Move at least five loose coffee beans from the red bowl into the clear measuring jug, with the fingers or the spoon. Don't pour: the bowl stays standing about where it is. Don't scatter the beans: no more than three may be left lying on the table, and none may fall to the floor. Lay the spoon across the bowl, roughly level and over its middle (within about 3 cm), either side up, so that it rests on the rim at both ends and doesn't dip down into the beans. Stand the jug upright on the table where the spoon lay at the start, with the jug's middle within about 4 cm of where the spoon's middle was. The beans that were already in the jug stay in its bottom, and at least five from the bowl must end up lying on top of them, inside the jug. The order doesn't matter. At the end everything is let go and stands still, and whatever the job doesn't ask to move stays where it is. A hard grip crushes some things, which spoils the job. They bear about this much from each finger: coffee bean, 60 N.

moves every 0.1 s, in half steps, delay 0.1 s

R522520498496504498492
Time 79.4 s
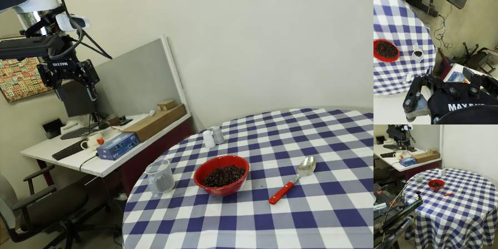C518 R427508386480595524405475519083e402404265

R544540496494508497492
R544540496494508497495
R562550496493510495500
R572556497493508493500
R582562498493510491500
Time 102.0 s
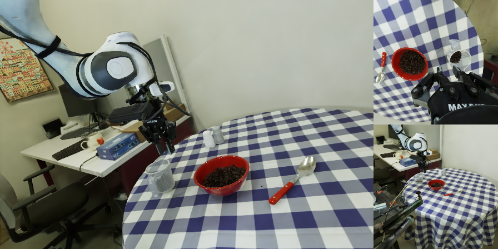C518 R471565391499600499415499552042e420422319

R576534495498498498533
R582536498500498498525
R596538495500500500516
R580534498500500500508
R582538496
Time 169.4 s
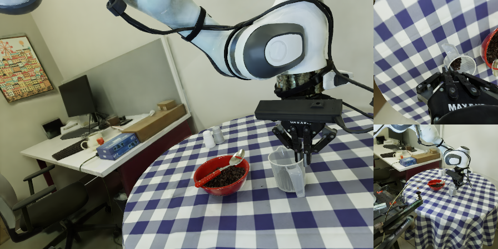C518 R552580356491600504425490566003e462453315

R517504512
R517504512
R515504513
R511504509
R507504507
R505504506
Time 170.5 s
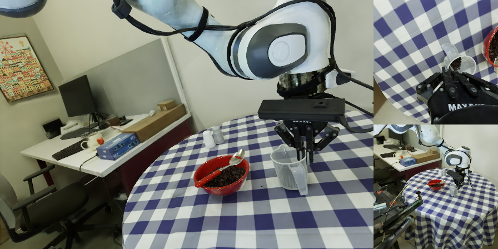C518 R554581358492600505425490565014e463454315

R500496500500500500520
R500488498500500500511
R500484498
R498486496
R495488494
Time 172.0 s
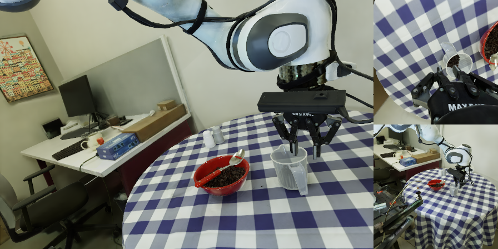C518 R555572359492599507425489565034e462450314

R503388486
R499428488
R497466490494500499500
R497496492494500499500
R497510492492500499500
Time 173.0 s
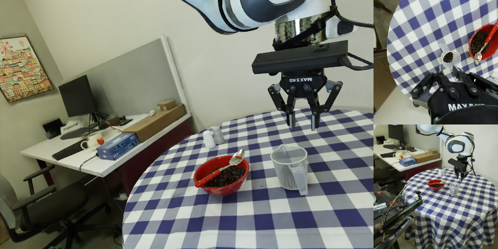C518 R555557357491599506424489565034e458442311

R506506501
R506504501
R506500503
R506498503
R506498503
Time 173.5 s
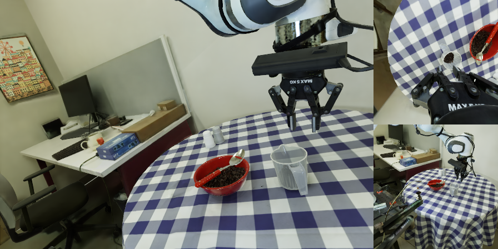C518 R555558356491599505425490565034e458442311

R504500502
hold
hold
hold
hold
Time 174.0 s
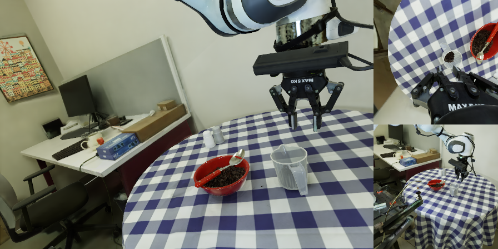C518 R556558357492600505425490565034e459443311

hold
hold
hold
hold
hold
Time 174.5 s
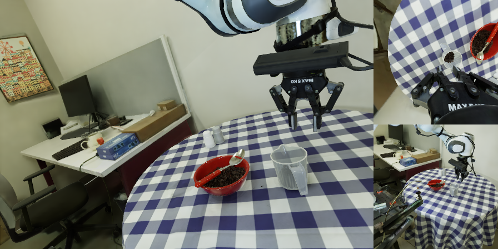C518 R556558357492600505425490565034e459443311

hold
hold
hold
hold
hold
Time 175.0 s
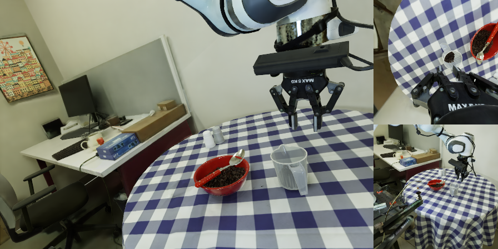C518 R556558356492600505425490565034e459443311

done
